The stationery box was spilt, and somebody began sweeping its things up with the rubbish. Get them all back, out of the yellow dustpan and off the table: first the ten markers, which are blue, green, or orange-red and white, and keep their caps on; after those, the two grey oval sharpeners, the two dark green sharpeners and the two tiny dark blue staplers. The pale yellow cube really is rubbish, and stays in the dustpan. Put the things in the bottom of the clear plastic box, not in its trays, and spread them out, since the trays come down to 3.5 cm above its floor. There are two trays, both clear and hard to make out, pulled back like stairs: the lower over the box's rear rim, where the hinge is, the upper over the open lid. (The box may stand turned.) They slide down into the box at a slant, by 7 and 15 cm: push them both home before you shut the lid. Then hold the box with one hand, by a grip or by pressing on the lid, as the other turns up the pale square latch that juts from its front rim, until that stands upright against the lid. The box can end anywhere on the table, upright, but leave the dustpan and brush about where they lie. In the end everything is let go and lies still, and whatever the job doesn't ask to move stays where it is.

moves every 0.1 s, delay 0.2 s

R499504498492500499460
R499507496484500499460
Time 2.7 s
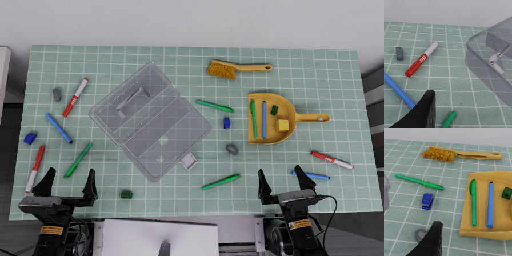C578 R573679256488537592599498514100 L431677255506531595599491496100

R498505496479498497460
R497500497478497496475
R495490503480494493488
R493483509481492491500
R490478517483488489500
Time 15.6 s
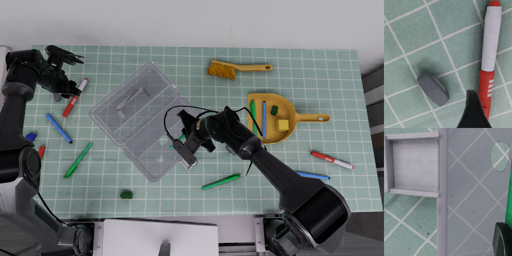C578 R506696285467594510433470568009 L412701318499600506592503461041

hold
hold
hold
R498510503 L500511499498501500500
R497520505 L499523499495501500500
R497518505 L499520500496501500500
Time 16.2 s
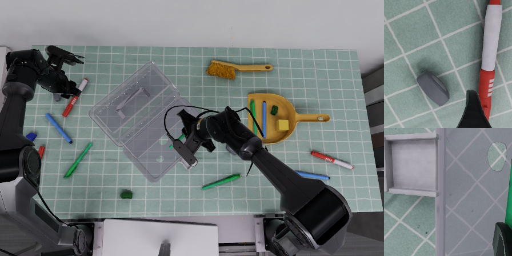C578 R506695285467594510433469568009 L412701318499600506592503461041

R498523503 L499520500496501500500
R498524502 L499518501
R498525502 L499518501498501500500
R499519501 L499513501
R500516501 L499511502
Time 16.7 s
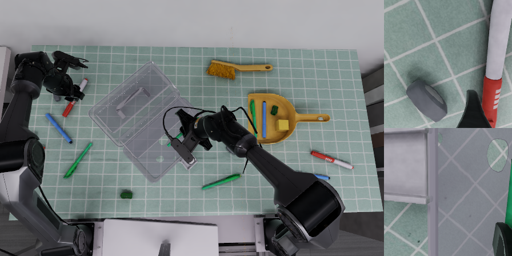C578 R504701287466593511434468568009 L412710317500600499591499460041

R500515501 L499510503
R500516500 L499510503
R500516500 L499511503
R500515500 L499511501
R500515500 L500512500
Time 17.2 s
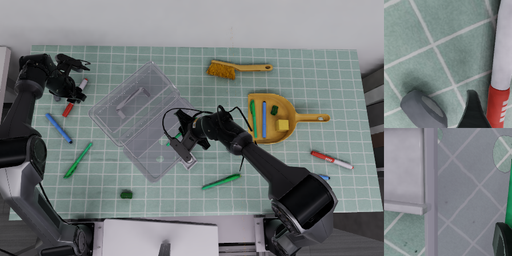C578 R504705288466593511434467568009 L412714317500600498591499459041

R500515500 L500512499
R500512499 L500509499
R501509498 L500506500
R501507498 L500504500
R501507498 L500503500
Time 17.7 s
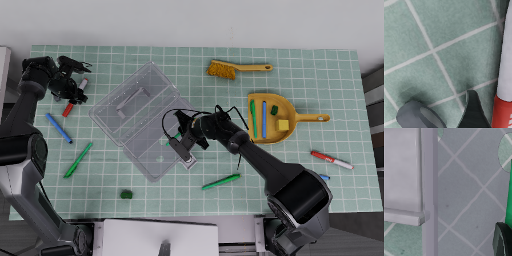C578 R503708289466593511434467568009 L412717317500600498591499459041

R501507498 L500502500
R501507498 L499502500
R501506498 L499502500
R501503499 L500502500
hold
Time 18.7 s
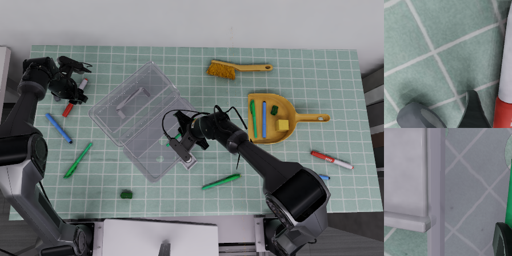C578 R503710289467594510434469568009 L411718317500600498591499459040

R500500500500500500507 L501501498498500500476
L501501498498500500486
L501501498498500499486
L501501500499500500486
R503487499 L501488500
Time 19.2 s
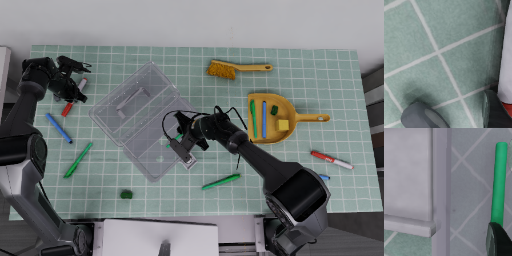C578 R503710288466594510434469568020 L411718317500600499591500459015

R505476496 L502474499501500500490
R512461492500501500500 L509456496504501501490
R518451489499502500500 L516439496508502501490
R530462489497506499500 L523436495510503502490
R540477490495509497500 L527444493509503502490
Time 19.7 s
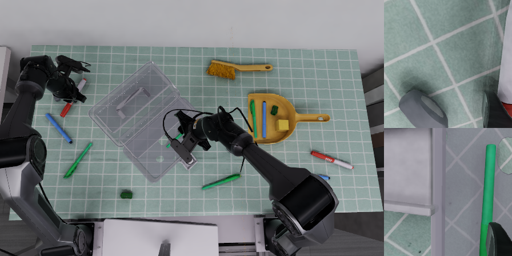C578 R505700287465593511434467567020 L413710316499600499591500458015

R546489489493511496500 L528453490508502502490
R534496491494508497500 L519467492506501501490
R534498492495508497500 L519468492506501501490
R538500492495509497500 L522466491506502501490
R545501490494510496500 L527461489507502501490
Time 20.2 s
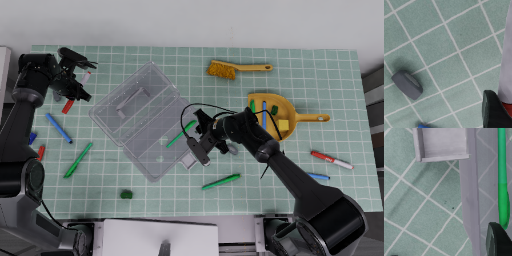C578 R518694285469595510440473575020 L421695314497600508589506455015

R534500492495508497500 L521467492506502500490
R534500491496508497500 L523470490506502500490
R538501491495509497500 L527471488507502500490
R545502490494511496500 L533469486507503501490
R534501491496508497500 L525474490506502500490
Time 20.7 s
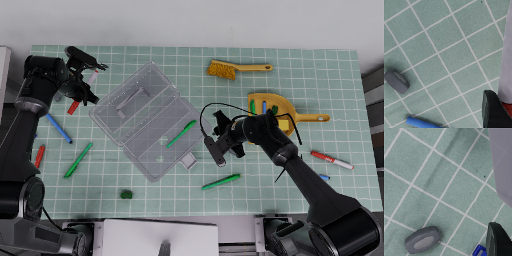C578 R534695283474596508450479584020 L432685310497599514587510451015

R534501491496508497500 L526478489506502500490
R538502490496509497500 L530480486506502500490
R544502489495510497500 L537480483506503500490
R533501490496507497500 L527482488505502500490
R533501490496506497500 L527485488505502500490
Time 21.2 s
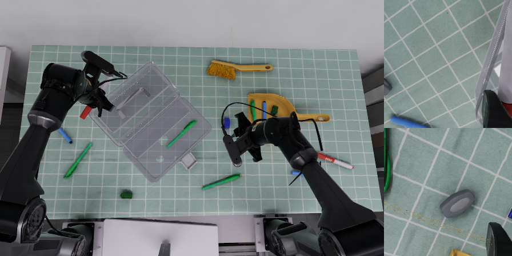C578 R549696281478597507463485592020 L445679305496598518584513447015

R537502489495508497500 L531488486504502500490
R544502488495509496500 L537488483504503500490
R533502489496506497500 L528488487504502499490
R533501489496506497500 L527489487504502500490
R536501489496508496500 L530490486504502500490
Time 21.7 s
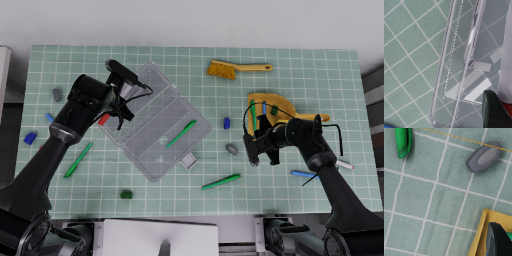C578 R564697279483598505473490596020 L458678300496598521581516443015

R543502487495510496500 L537491483504503500490
R532501489496507497500 L527492487503502499490
R532501488496506497500 L527496487503502499490
R535502488496507497500 L529501487503502500490
R542503487496509496500 L536505484503503500490
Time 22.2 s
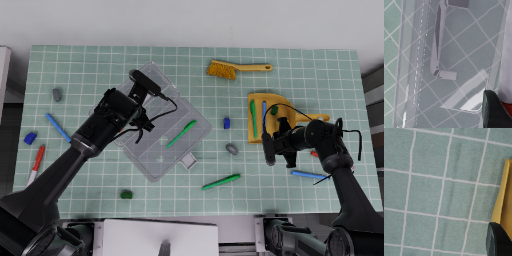C578 R578697277488599504485494599020 L470677295496597524578518440015

R531503488496507497500 L527504489
R531503487495507497500 L528505490502502500490
R535504487495508497500 L532506490501502501490
R542504486495510497500 L538508488501503501490
R531503490496506498500 L528503491
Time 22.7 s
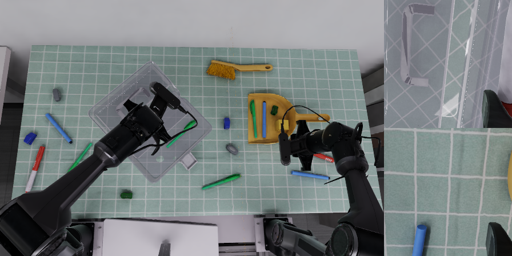C578 R591697275493600503496496600020 L481681289494597524575520437015

R532502492497506497500 L527504492502502500490
R536501492497508497500 L529507491503502499490
R543501491496510496500 L535511489503502499490
R532501493497507497500 L526507492503501499490
R532501492497507497500 L524508496503501498490
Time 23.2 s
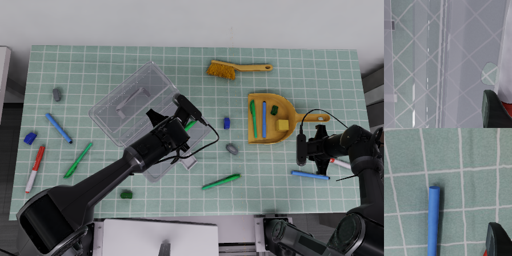C578 R606699271497600501509500600020 L493688284491597523571522433015

R536501491497509497500 L523511497502501498490
R541501491498510496500 L524513497502501499490
R532500493498508497500 L520509498
R527500494498507497500 L515501500501501498490
R525500495499506498500 L511495502500501497490
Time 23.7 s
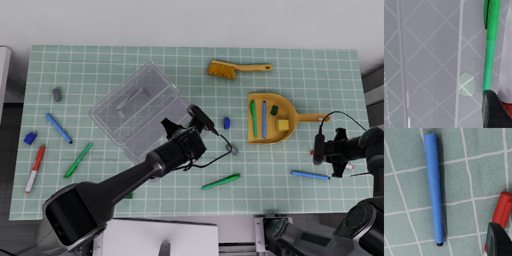C578 R620700269502600498520501598020 L501696281488597522569524431015

R524500495499506498500 L509493503
R521500495499505498500 L507493501499501498490
R518500496499504498500 L506494500
R515500497499504498500 L505494500
R514500497499504498500 L504494499499500499490
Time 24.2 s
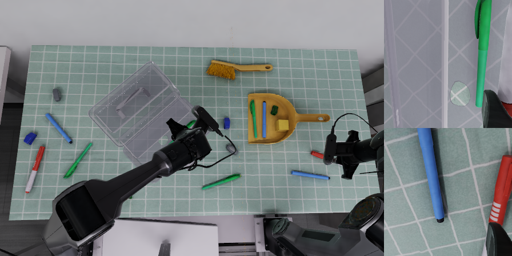C578 R629700267504600497528502596020 L504698281488597522568524430015

R513499498499504498500 L504493499
R513499498500503498500 L504493500
R513499497500503499500 L504493499499500498490
R510500497 L504493499
R507500499 L503494500
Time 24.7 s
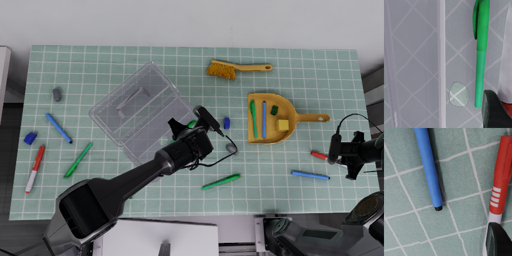C578 R633701267506600496532502595020 L504698281488597521567524430015

R504499499 L502495500
R504499499 L501496500
R504499500 L500497500
R504499500 L500498501
R503499499 L500498501
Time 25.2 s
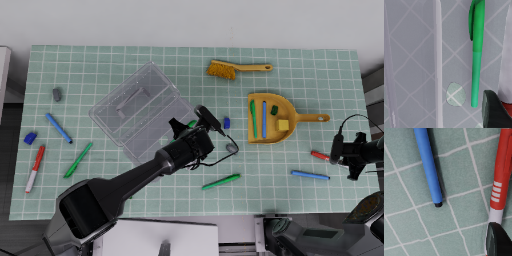C578 R634701267506600496533502595020 L505697281489597520567522430015

R502499499
hold
hold
hold
hold
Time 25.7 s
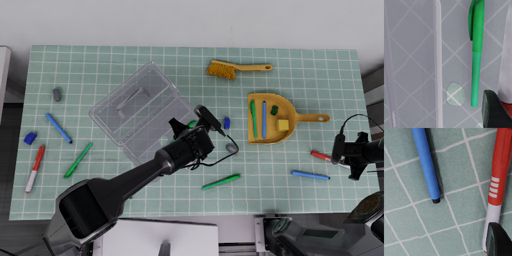C578 R635700267506600496533501594020 L505697281489597520567522430015

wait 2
R501511499499501500522 L500511501498500502490
R503521499499502500522 L499522502497499505490
R504527500500502499510 L498529503497498506490
R503527500 L496532502497498507490
R502523500 L496529502497498506490
R501515500 L498520502498498504490
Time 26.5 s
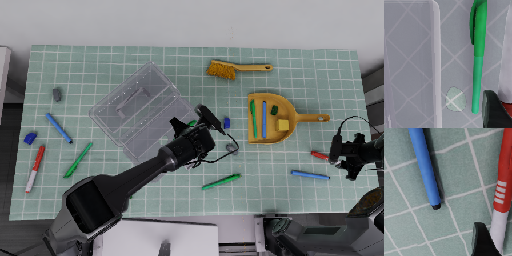C578 R636707266506600494534503594041 L505703282485597517567523429015

R500512499 L498516503
R499512499 L498515502
R498513498 L498516502
R499512499 L498517502
R499512499 L498517502
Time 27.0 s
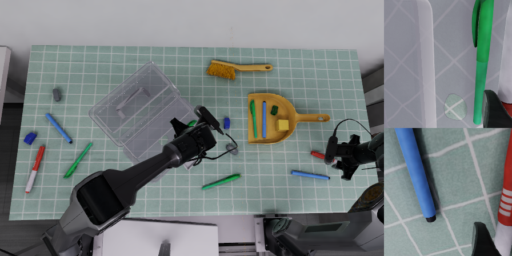C578 R636711266506600495534503594041 L504707282482597515567523430015

R499511499 L498518502
R498510499 L497518501
R498508498 L497515501
R498505498 L497512500
R498504499 L497510500
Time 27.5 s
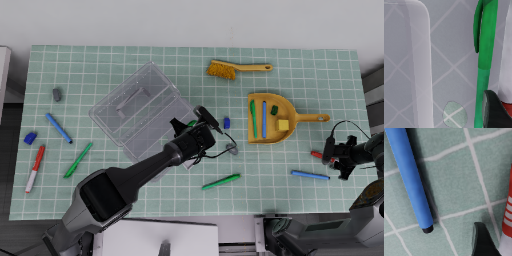C578 R637715266506600495534503594041 L504710283483597515568523430015

R498503499 L497510500
R498503499 L497510500
R498503499 L497510500
R498502499 L498508500
R498501499 L499505500
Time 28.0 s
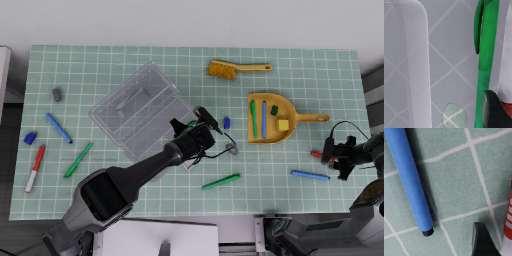C578 R637716266506600495535503594041 L504712283482597515568523430015

hold
hold
hold
hold
R500500501500500500460 L500500500500500500514
R500500501500500500460 L500500500500500500509
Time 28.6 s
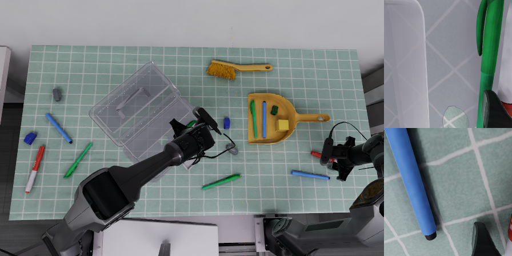C578 R636716266506600495535503594041 L503713283481597515568524430015

R500500500500500500475 L500500500500500500505
R500500500500500500487 L501500498
R500500501500500500487 L501500498
R500500500500500500487 L501500498
L502487496
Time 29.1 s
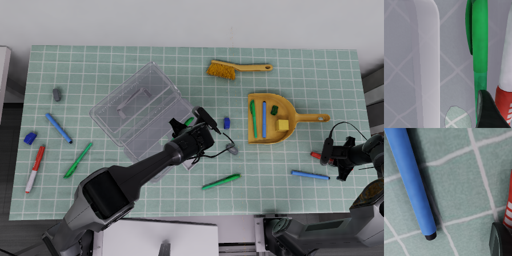C578 R636716266506600495535503594014 L503713284481597516568525431023

L503475493
R499500500 L503463490502500496500
L503452489504499493500
L501456491504498493500
R498486501 L492468486503490494500
R497472501 L484479482501483494500
R484468503501496501490 L481487481500480494500
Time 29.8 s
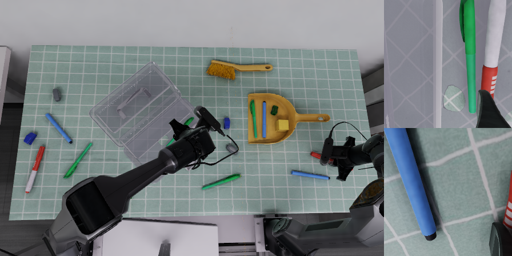C578 R636716266506600495535503594014 L505700281487597520569523432023

R472469505501493502490 L484490483499481495500
R464473506502491502490 L487492485499482495500
R457482504501490503490 L489493486499483495500
R454489504501490504490 L489493486499484495500
R453493504501489504490 L489494487499484496500
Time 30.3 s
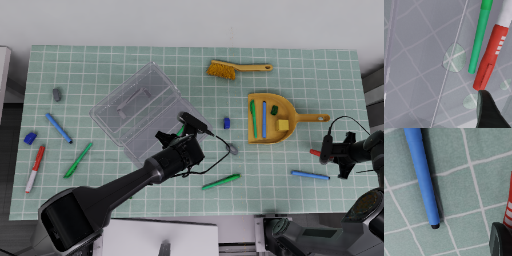C578 R629705268508600497528500596014 L497697273486598516585520451023

R463495503501492503490 L492494490499488496500
R463495503501492503490 L492494490499488496500
R461495503502492503490 L491494490499487496500
R456494504502491503490 L489494489499485496500
R464495504502493503490 L492495491499487497500
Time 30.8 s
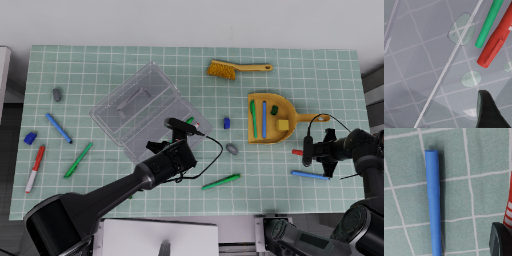C578 R613703270505600500513500599014 L493697268486598512593517467023

R464495504502493502490 L491495491499487497500
R461494504502493502490 L490495491500486496500
R456494505503492502490 L488495489500484496500
R466495504502494502490 L491495492500487496500
R465495504502494502490 L491495492500487496500
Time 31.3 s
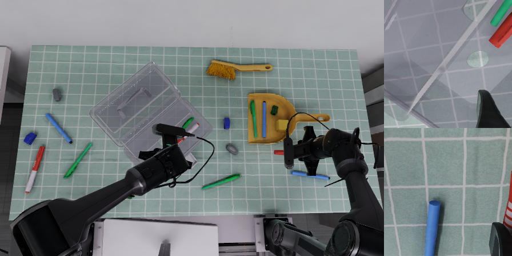C578 R595701272503600503498497600014 L488696262487599508598514486023

R462494505503493502490 L490495491500486495500
R456494505503491502490 L488496489500484495500
R466495504502493502490 L491496492500487496500
R466495505502494502490 L491496492500487496500
R462493506503493502490 L490496491500486496500
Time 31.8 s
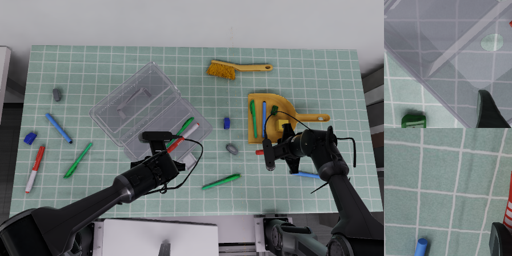C578 R579700274502600505485495599014 L484696257489599506599511503023

R456492508504491502490 L488496490500484496500
R466491508504493502490 L491496492500487496500
R466490509504493502490 L491496492500487496500
R462490510504493502490 L490496491500486496500
R456490511505491502490 L488496489499484496500
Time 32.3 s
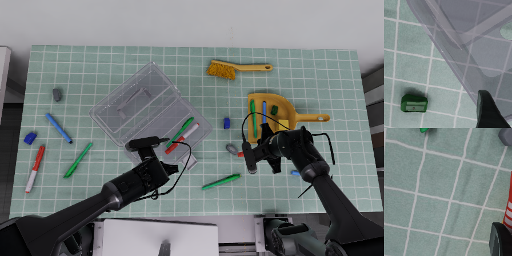C578 R566700274500600507475494597014 L480696253491599505598508518023

R466493509504493501490 L490496492499487497500
R467494508503493500490 L491496492499487497500
R463494509503492500490 L490496491500486497500
R458493510504491501490 L488497489500484496500
R466494508503493501490 L491497491500487497500
